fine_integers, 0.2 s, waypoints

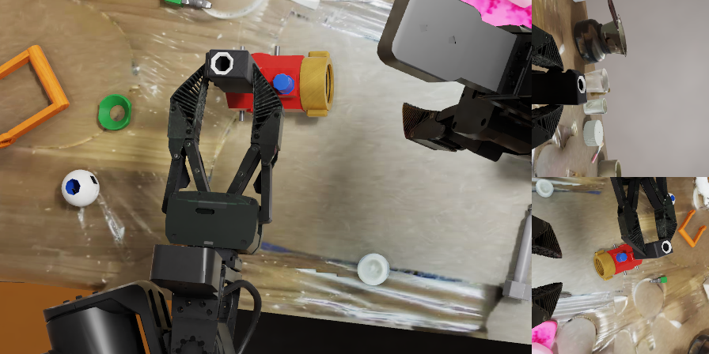R 283 -149 152, 18 53 -83, 94 -34 -1, 30. L 309 24 128, 99 -5 -10, -6 -99 -13, 39. Camera 146 -210 901, 8 25 -96, 2 -97 -25
28295,-14883,15228,-22277,-15514,-6735,2985,30863,2447,12799,-22808,2078,-20672,3935

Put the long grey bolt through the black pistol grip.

28277,-14873,15228,-22257,-15514,-6723,3106,31446,2304,12399,-22813,1497,-20753,0
